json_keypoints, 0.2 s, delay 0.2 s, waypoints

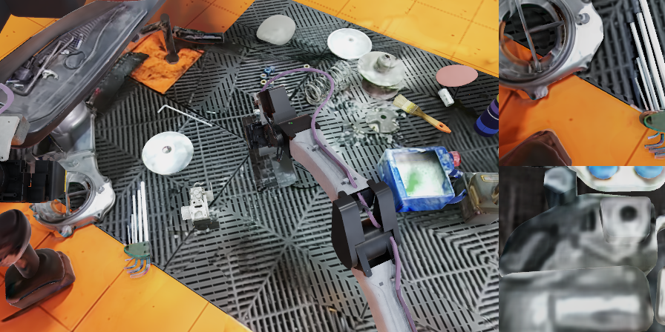R 586 -35 45, 58 21 -79, 36 -93 1, 65. L 275 361 306, 44 -1 -90, 3 -100 2, 94. Camera -2 -22 854, 51 3 -86, 6 -100 0
{"right": {"points": [516.1, -60.3, 139.4, 570.6, 4.6, 44.3, 600.9, -74.9, 45.5]}, "left": {"points": [221.8, 361.5, 413.3, 276.6, 303.4, 307.0, 273.3, 417.8, 304.4]}}

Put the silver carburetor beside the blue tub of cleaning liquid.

{"right": {"points": [518.4, -58.6, 170.8, 585.2, -10.2, 80.9, 601.1, -51.8, 81.3]}, "left": {"points": [221.8, 361.5, 413.4, 276.5, 303.4, 307.1, 273.2, 417.7, 304.5]}}
